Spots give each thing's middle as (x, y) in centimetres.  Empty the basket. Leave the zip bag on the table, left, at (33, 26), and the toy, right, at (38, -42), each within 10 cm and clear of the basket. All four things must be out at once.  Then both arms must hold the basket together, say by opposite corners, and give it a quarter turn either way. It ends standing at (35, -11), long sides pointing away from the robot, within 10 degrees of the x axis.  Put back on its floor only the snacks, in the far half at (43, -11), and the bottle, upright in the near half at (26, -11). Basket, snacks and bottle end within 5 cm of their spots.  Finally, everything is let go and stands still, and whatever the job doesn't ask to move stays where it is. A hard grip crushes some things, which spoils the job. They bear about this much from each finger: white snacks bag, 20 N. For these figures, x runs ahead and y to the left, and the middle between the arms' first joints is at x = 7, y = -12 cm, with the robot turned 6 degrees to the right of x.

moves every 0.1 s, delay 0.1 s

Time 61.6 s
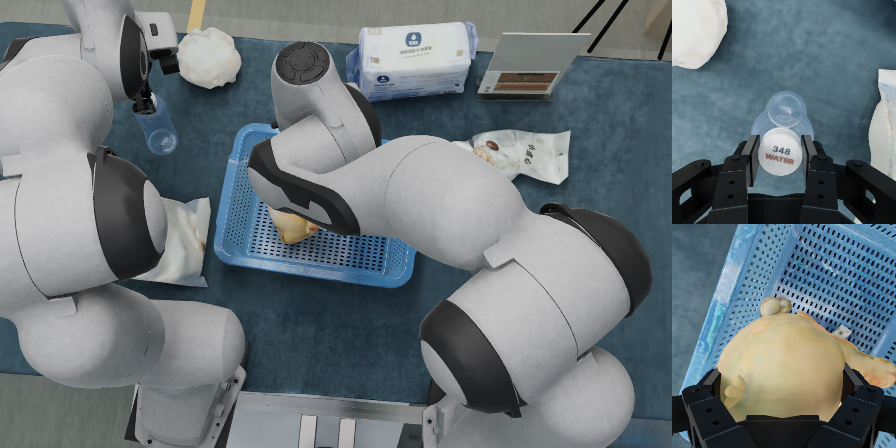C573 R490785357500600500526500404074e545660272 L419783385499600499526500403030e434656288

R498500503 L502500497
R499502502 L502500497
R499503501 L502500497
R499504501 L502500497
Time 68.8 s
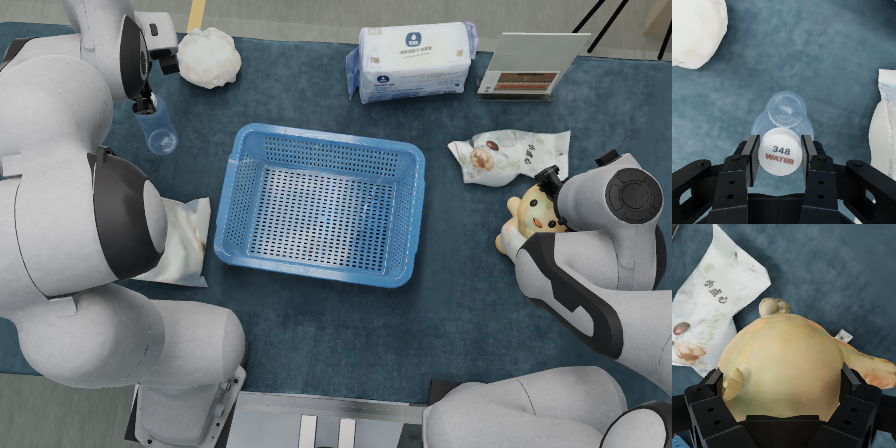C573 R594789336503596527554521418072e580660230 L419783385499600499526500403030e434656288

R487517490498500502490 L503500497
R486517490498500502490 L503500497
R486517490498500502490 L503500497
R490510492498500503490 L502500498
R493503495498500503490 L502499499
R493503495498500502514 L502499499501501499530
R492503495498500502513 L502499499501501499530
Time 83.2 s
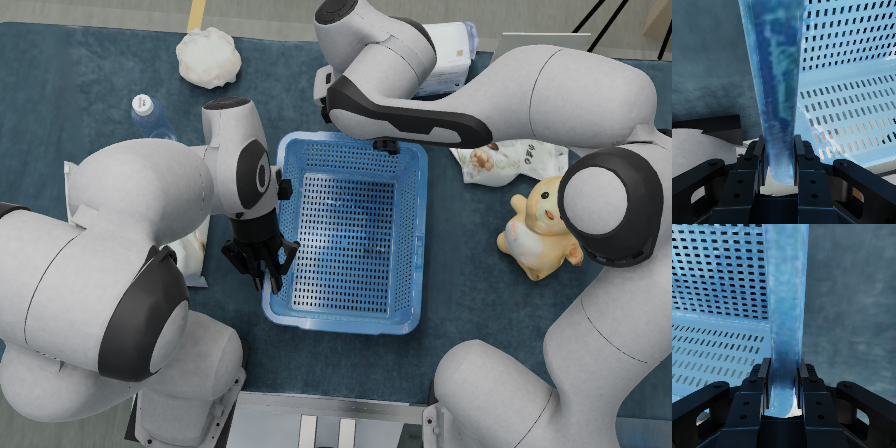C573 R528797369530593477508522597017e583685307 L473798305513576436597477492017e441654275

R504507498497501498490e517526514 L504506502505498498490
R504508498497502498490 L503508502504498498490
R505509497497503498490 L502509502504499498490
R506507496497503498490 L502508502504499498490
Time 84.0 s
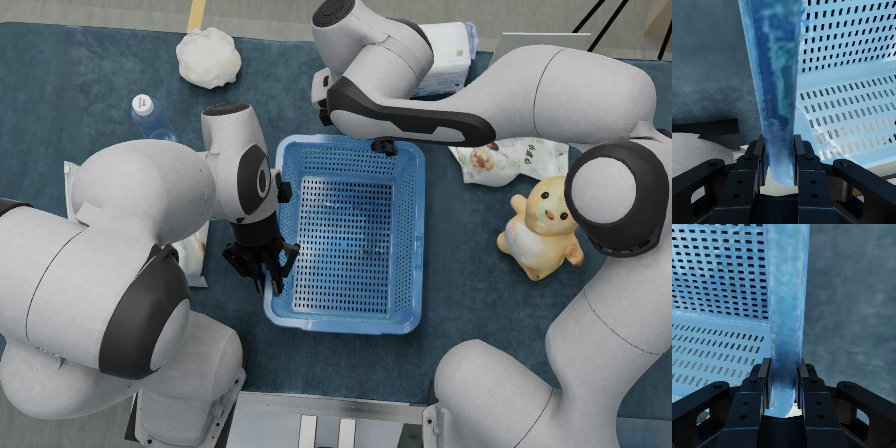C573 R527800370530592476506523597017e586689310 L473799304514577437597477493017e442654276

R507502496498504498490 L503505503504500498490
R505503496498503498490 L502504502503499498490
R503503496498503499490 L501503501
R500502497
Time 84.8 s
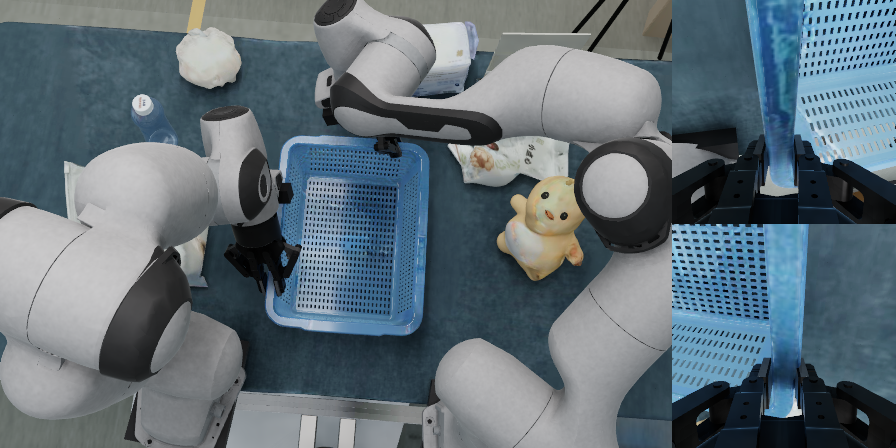C573 R529800369532591474509524597017e589693312 L474801305515579440597476492017e442654276

R498500498500501500521 L500498501500500500540
R498500498500501500521 L500498501500500500540
R498500498500501500521 L500498501500500500540
R502500502501499500513 L498498497499500500538
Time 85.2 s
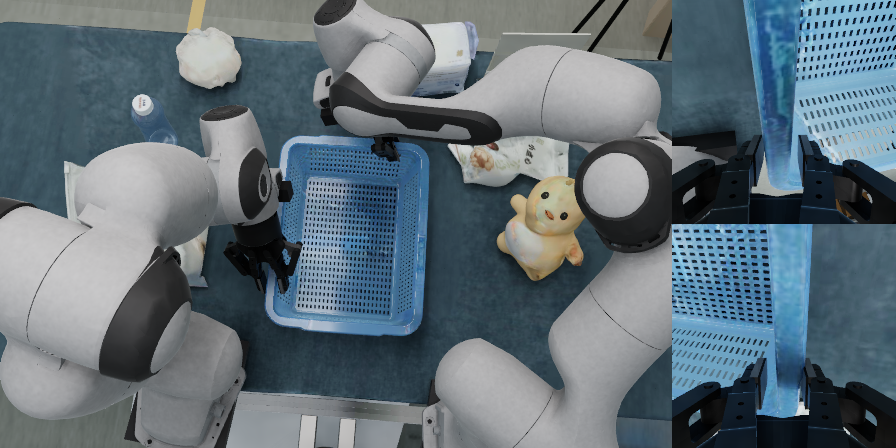C573 R527801368530591473511525596030e589694312 L474801306516579441597476493031e442654276

R506499504 L497498496498501500530
R506499504 L497499496498501500521
R506499504 L497499496498501500513
R506499504 L497499496498501500505
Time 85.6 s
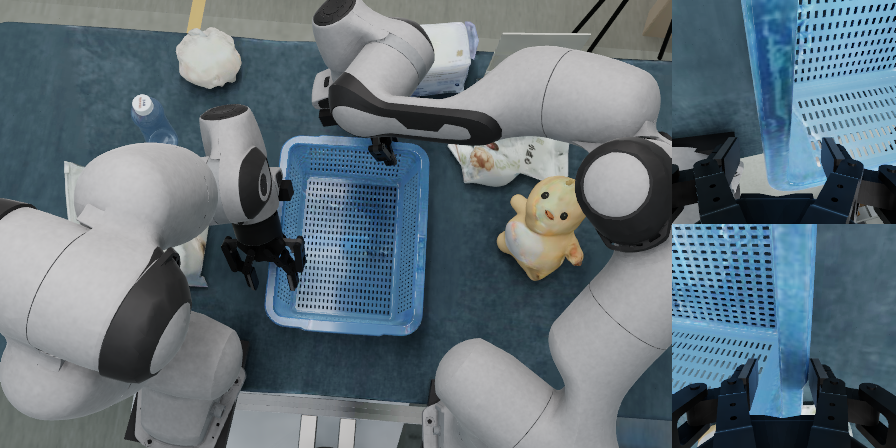C573 R527801368530591472511526596038e589694312 L475801306516579441597476493063e442654276

R506499504 L497499496
R505499504501497499500 L497499497
R504499504501497499500 L497500498
R503500503 L497500499
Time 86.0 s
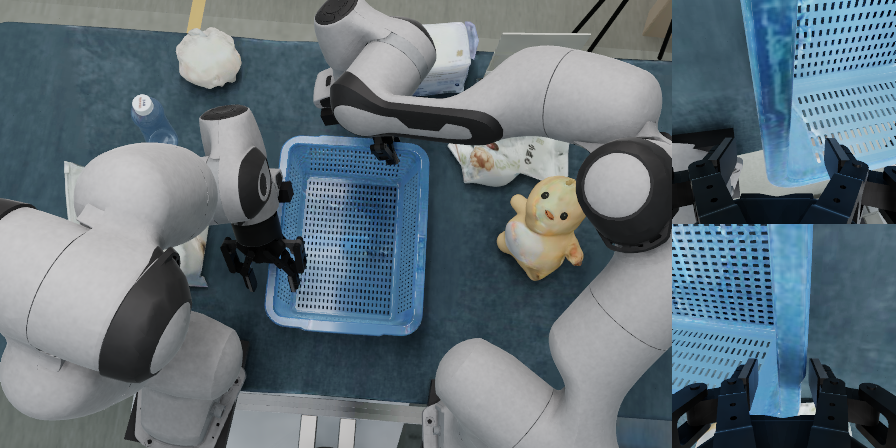C573 R528800368530591473511525596038e589694312 L474801305516578440597475493065e442654276

R502501502 L498500500
R500501501 L498500500
R499502500
R494491503 L497490508
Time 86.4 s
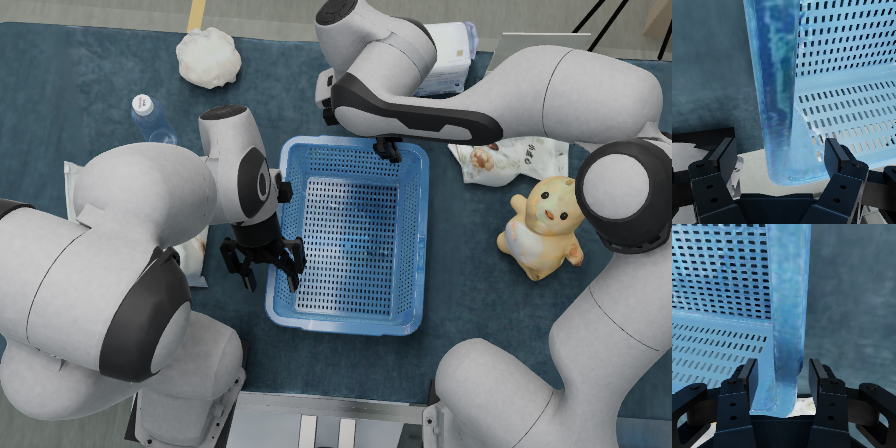C573 R529800369531591474510525596038e589693311 L474801305516578440597475493065e442654275

R490479506 L495481515
R487463511 L492464530
R485448514e494496500 L490450543
R496453510497506502500e505500498 L486450547504499501500
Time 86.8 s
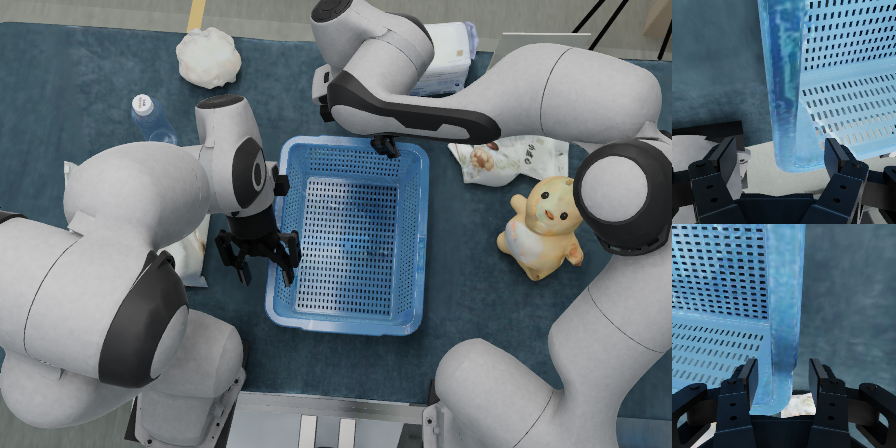C573 R528798370532592476508523597038e588692311 L472797307514578439596475491065e441654274

R507465504495510505500 L483456546506500501500
R518479499493514507500 L482464541507502502500
R519489496493513507500 L487475529505502501500
R523493495493514508500 L485480528506503501500
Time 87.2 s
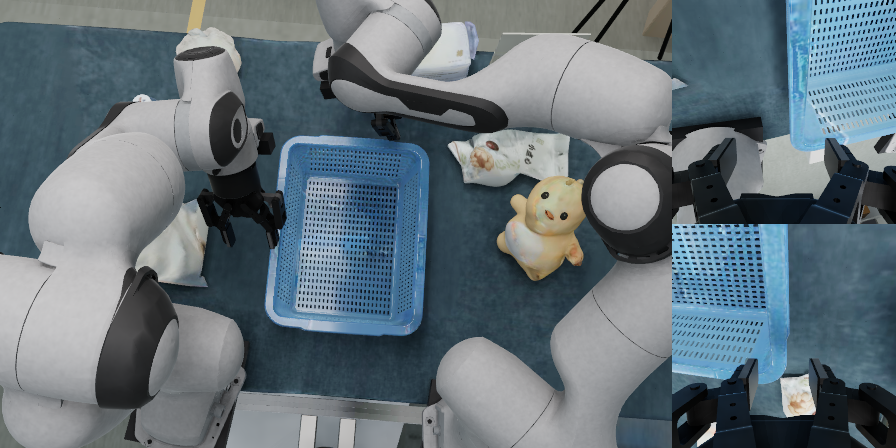C573 R529787374528593475514522597038e589689309 L466783321513581443596476488065e439655267

R523494493493514509500 L481482531508505500500
R524496492493515510500 L476481535510506500500
R518497492494513510500 L481484529508505499500
R517498491495514511500e535517489 L481483530508505499500
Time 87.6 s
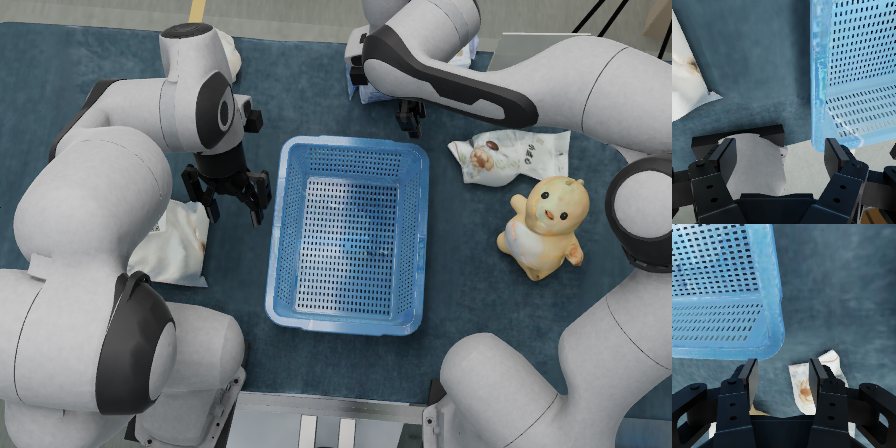C573 R537786374522593469523526594038e595689306 L461779329510585448596478482065e438655265

R517499491495514512500 L479483532509506499500
R519499492495516513500 L476481536510507500500
R513499493495514512500 L481484531509506500500
R514499494496515512500 L481484533510506499500
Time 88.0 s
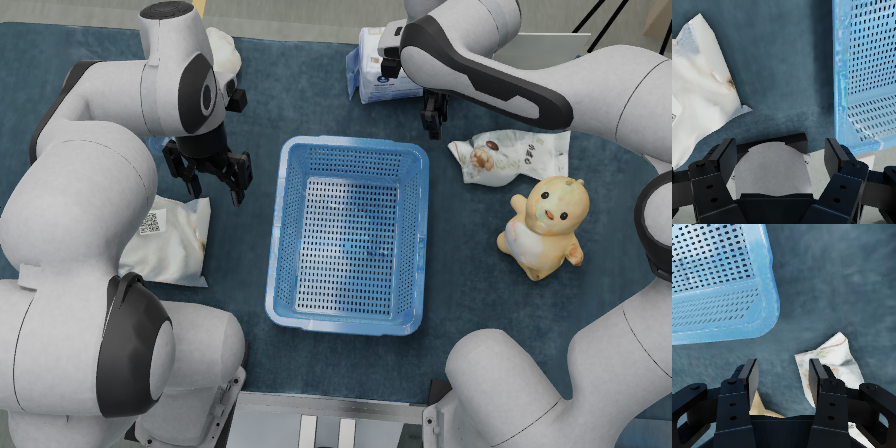C573 R547786373511593464532531590038e603691301 L452774338507590456595480474065e438655263

R514498494496516512500 L479485535510506499500
R518497493496517512500 L476484539512507499500
R513497494496515511500 L481487534510505499500
R514496495496515511500 L481489536511506500500
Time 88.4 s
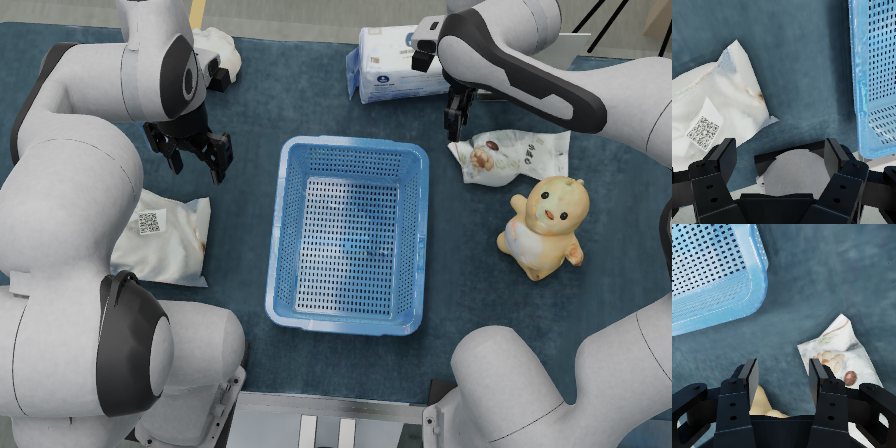C573 R556787372501592461540535584038e610693297 L445769346504593463593483467065e438655262

R514496495496516512500 L479490539512507500500
R517496495496517513500 L476491544513507500500
R513496497497515511500 L481493537510506499500
R514496497497516512500 L481496539510506499500
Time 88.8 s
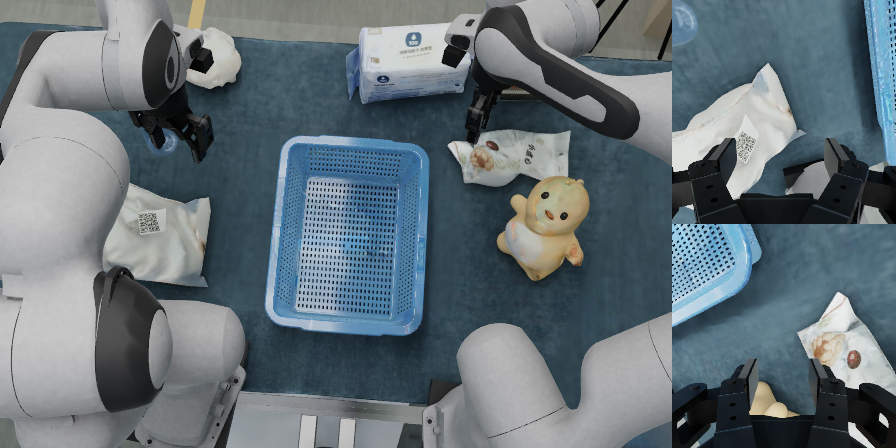C573 R564787371490591460548540578038e615694292 L438766355502596473590487459065e437655263

R515495498496516512500 L480500543510507500500
R518495498496517513500 L477502548512507500500
R513495499496515511500e524523485 L482503541509506500500
R516495501496516512500e525525484 L480504542509506500500
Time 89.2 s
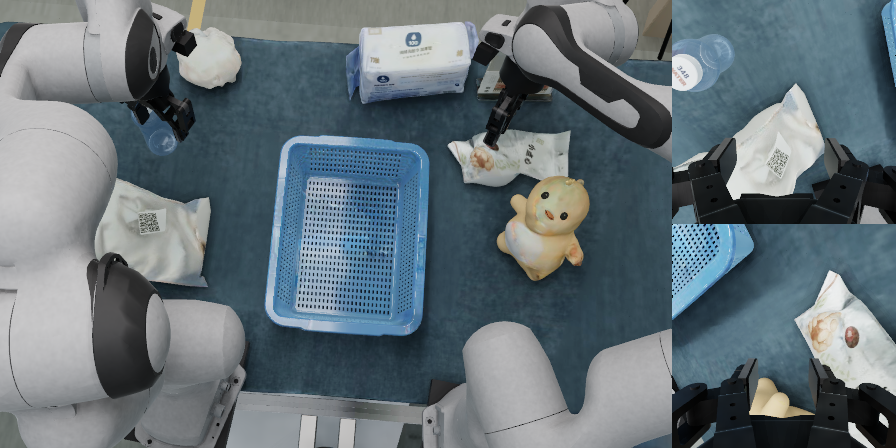C573 R571787370481589459553544572038e620696287 L432764363501598481588490453065e437655264

R517494502496517513500 L479504545510507500500
R521493502496519514500 L476504550511507500500
R515493503496516512500 L482504541509505500500
R521494503495518513500 L484504538508505500500
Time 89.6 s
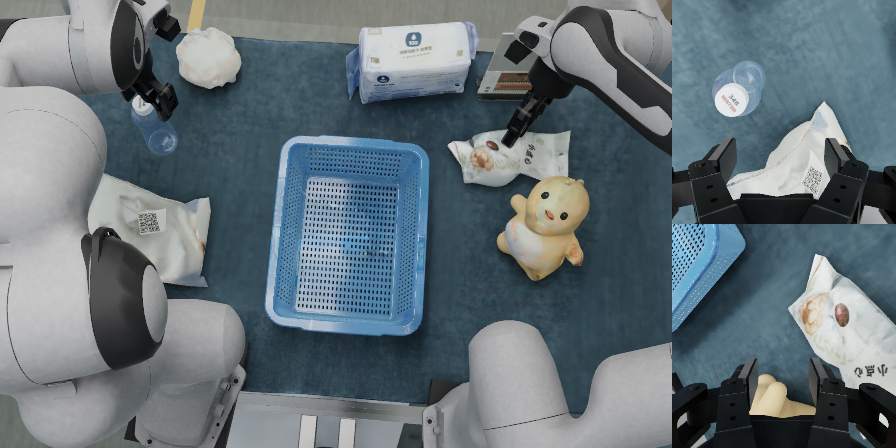C573 R580788369469587461559550564038e625699281 L424765374501600492584495446065e436655270

R526495503495520514500 L485504537508505501500
R523495503495518513500 L489503533507504501500
R529495502494520514500 L493503526505503500500
R532495502494521515500 L497503519503501500500
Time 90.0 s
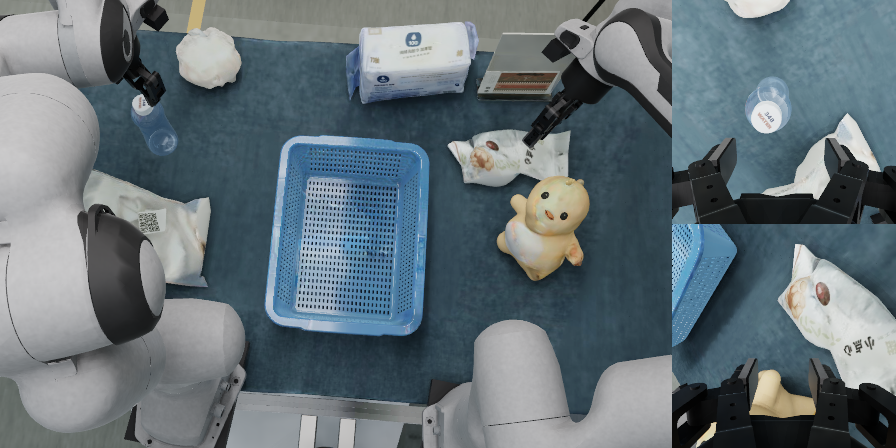C573 R589788368457583465564556554038e629702276 L420765381500600497582498443065e435654274

R526494502494518514500 L500502515
R529495502494520515500 L502502514
R531497501493521516500 L502501513
R522496501494517514500e516533487 L502501513
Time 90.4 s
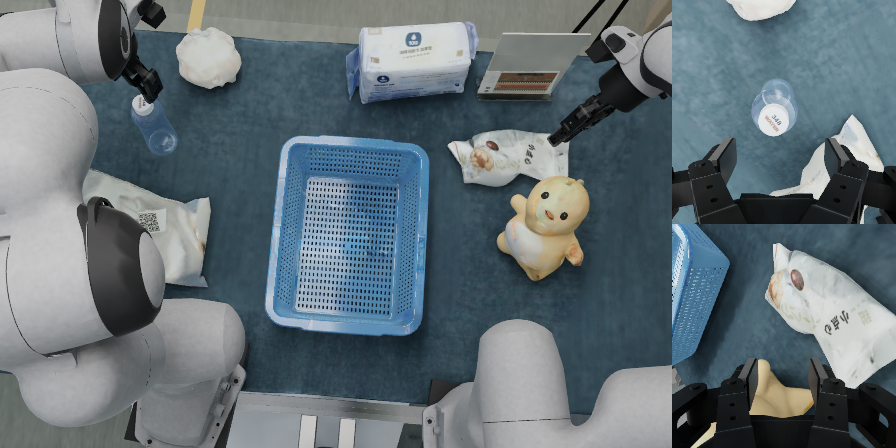C573 R600789368444578472567562541038e633706271 L419765382500600498581499442065e435654275

R523501501494519516500e517537486 L502502511
R521506501493521517500 L503502508
R520514502492524519500 L504502504
R519521503493526520500 L504500502
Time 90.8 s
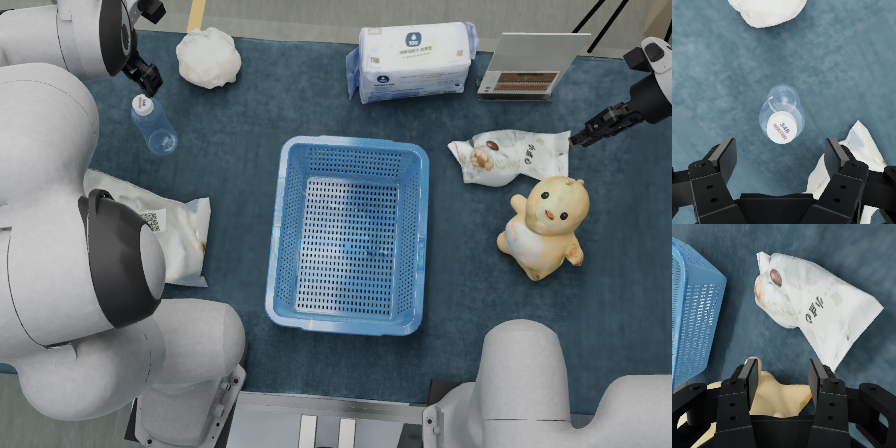C573 R609791367434572480567569527038e636711266 L418766385499600500581500442065e435654277

R512526506494525520500 L503499500
R505525507495522518500 L502499500
R499521508496519516500 L501499499
R496514510497515514500 L502499499
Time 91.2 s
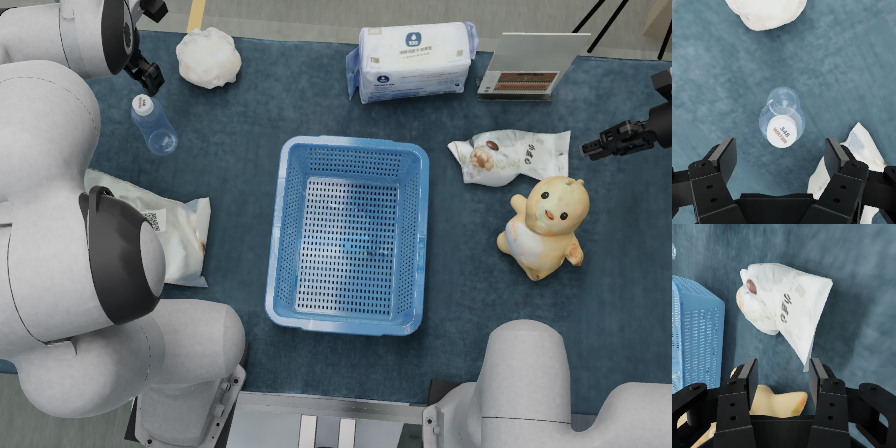C573 R615801366423563492562578511038e639720261 L419766386499600500581500441065e435654278

R494509510497512512500 L502499499
R494506509497510511500 L502499499
R495504508497509510500
R495504507498509509500
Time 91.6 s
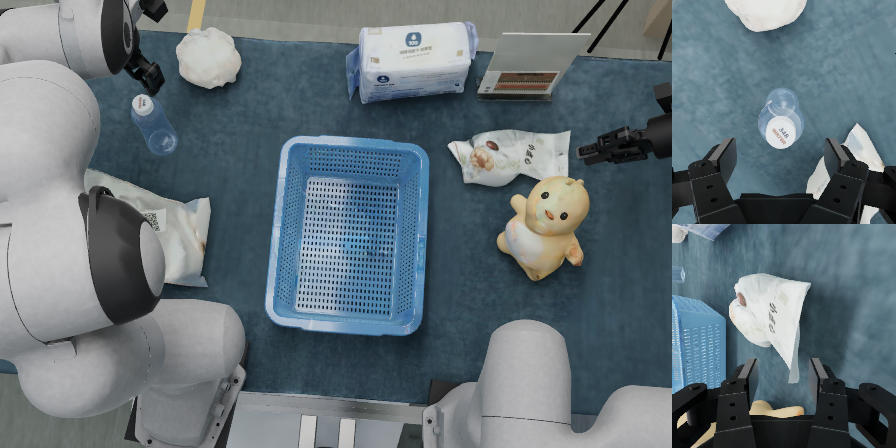C573 R615806366419558498558581504038e641725259 L419766386500600500581500442065e435654278

R496503507498509509500
R495503506498509509500
R494503506498508509500
R493500505498507508500
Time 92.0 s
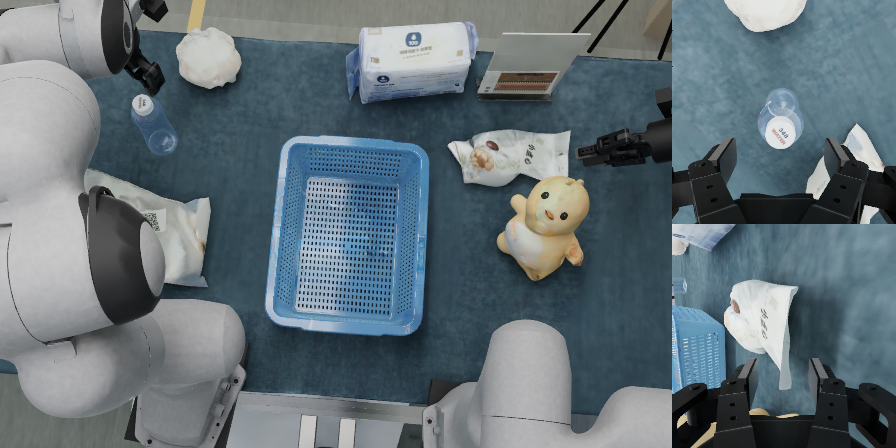C573 R616808367418557502557582501038e641727258 L419766386500600500581500442065e435654278

R493497505498505508500
R493495505498505507500
R493494505499504507500
R493494505499504507500
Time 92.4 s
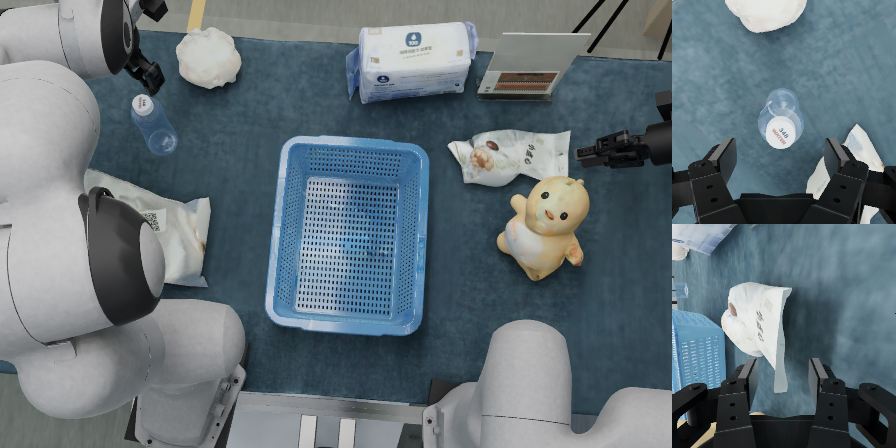C573 R616810367417556503556583499038e641728258 L419766386500600500581500442065e435654278

R493494504499504507500 L500501498
R494495504499503506500 L500501498
R496496503499502505500 L500501498
R498496502500501503500 L500501498
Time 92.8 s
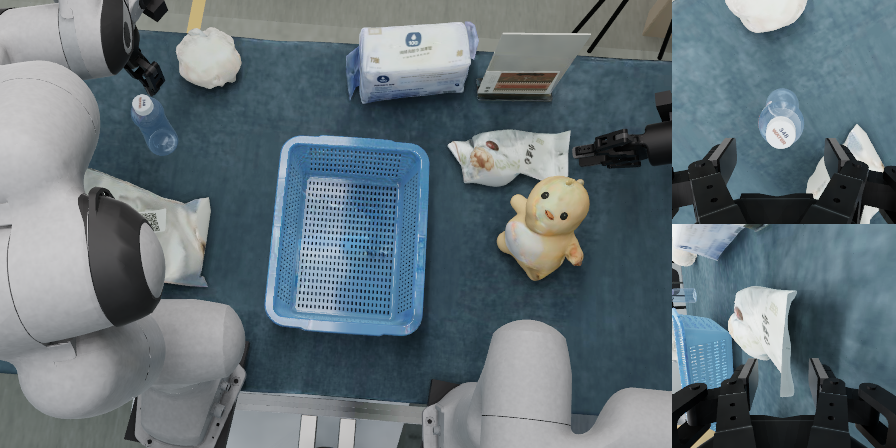C573 R614809368415552505552585497038e641730257 L419766386500600500581500442065e435654278

R500496502 L500501498
R501497501
R502498500
R502500499
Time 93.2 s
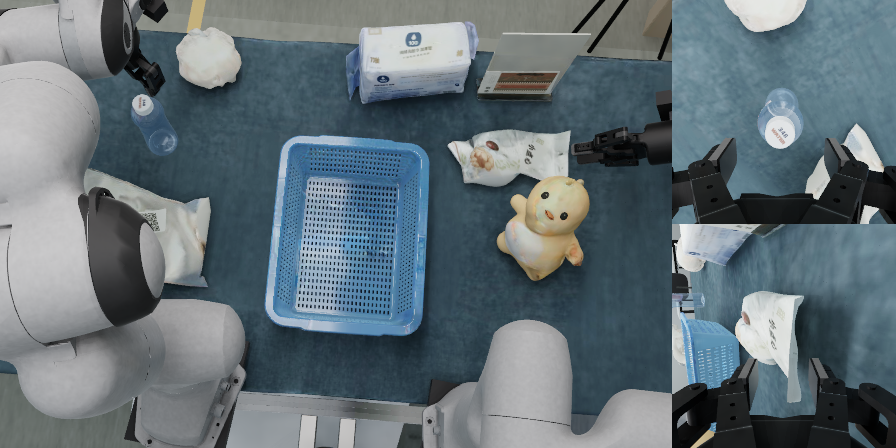C573 R614808369414550507550587497038e642731256 L419766386500600500582500442065e435654278

R501501498
R501501497
R500501498
hold
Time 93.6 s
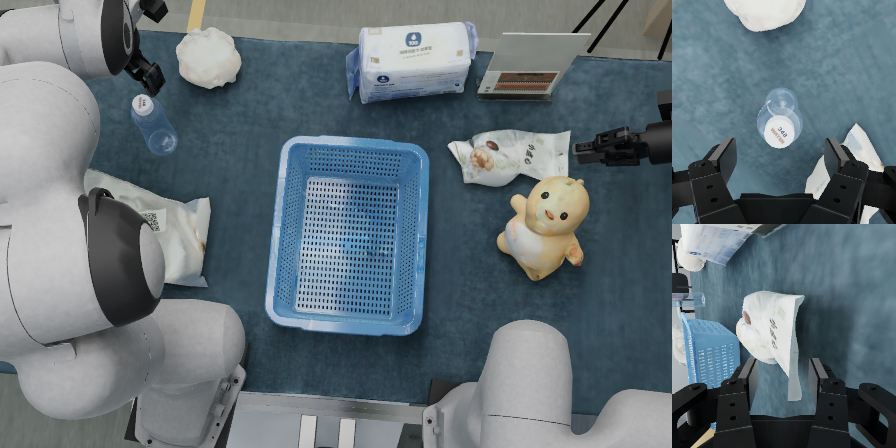C573 R614808368414550506550587497038e642731257 L419766385500600500582500442065e435654277

hold
hold
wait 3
R501502499
R501502499
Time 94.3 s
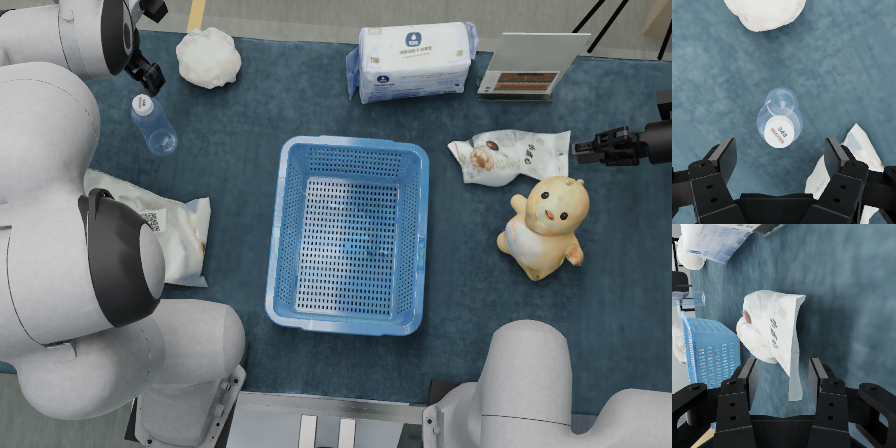C573 R614808369414550506550587497038e642731257 L419766385500600500582500442065e435654277

R501502499
R494507499 L499508499
R487511500 L499516499
R479516501 L498525499
R474519503501501500500 L496531502
R478516504502502500500 L496526504
R480514504503503500500 L495526505
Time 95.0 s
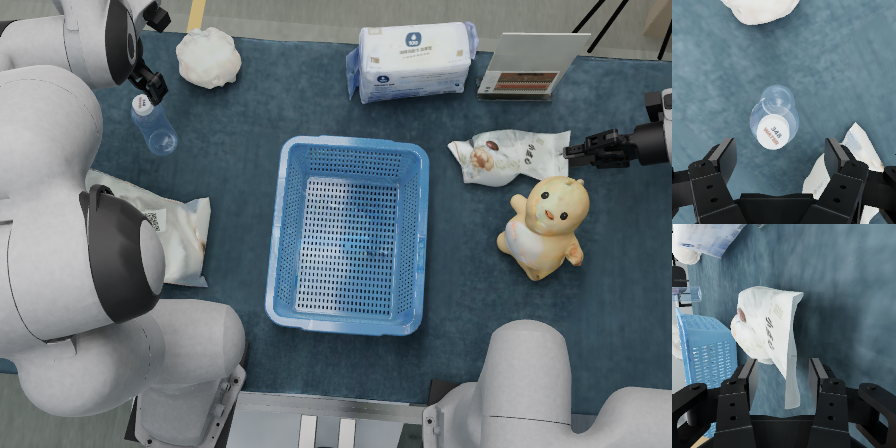C573 R610812368413550503550587497038e642732258 L420771383500600499582499442065e435655279

R484512504503503499500e500499497 L495523506
R485510504503503499500e500497498 L495522507
R487508504503503499500 L496519506
R490505503503502499500 L496517506
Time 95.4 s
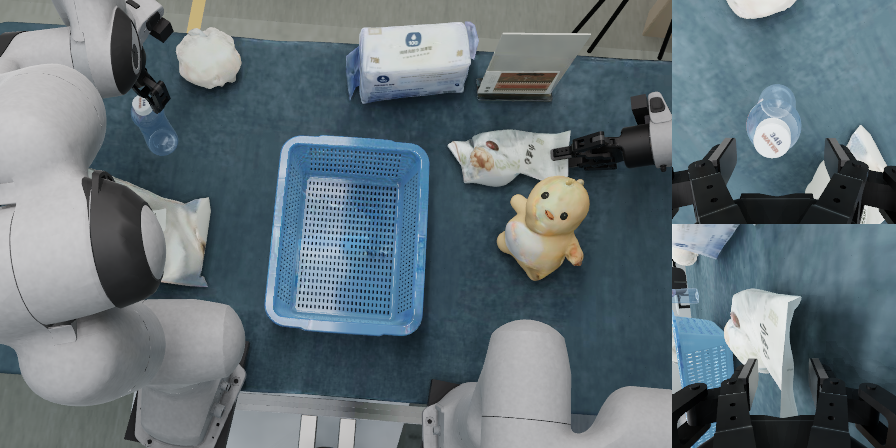C573 R605815369413550504550587497038e642733259 L419777383500600498582499443065e435655282

R493503502502502500500 L496516506
R496502502502502500500 L496515507
R497501502502502500500 L496515507
R497501502503502499500e499490500 L496515506
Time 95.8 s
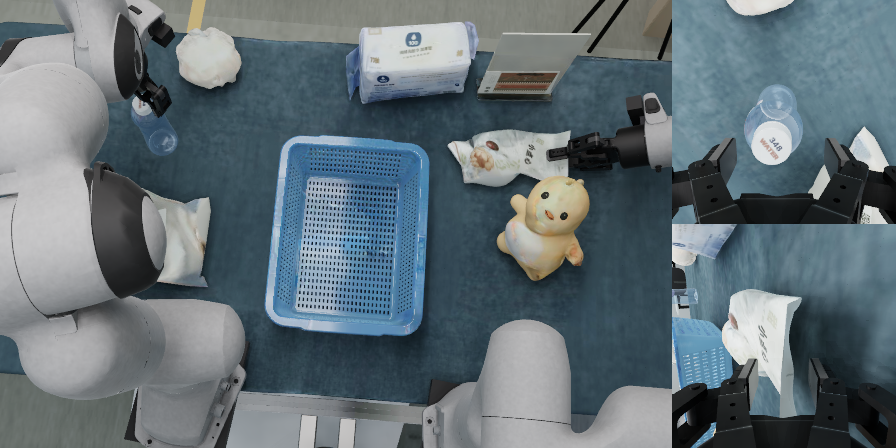C573 R604816369413550504550587497038e642733259 L419780383500600498582499443065e435655284

R496501503503502499500e499490500 L496512506
R496500501 L497510506
R498499499 L497507507
R500499498 L497506507
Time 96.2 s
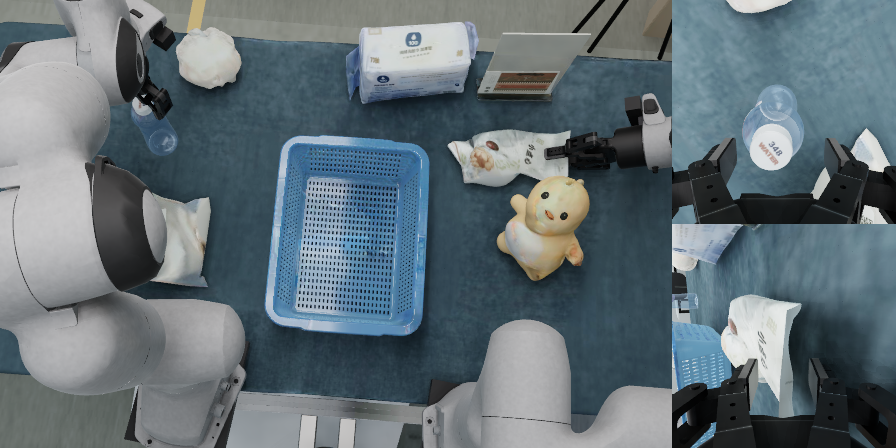C573 R603816370414550507550587497038e642733259 L419782383500600498582499443065e435655285

R501498499 L497505507
L497505507
L497505505
L497504504
